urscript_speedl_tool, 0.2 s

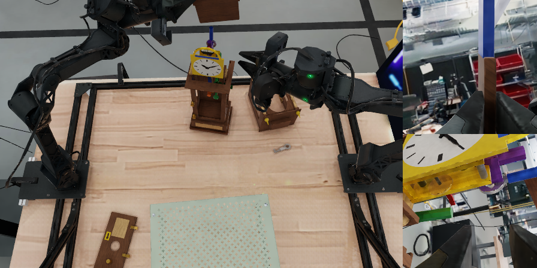R 80 637 485, -78 15 60, 7 -94 33, 21. L -38 508 560, 93 -36 -7, -1 18 -98, 6. Camera 1009, -3 91 41, 100 4 0

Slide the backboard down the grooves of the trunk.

speedl(in_tool([0.000, 0.000, 0.000, 0.00, 0.00, 0.00]), a=5) # right
rq_move(189) # right
speedl(in_tool([-0.125, -0.016, -0.037, -0.15, -0.18, -0.31]), a=5) # left
rq_move(255) # left
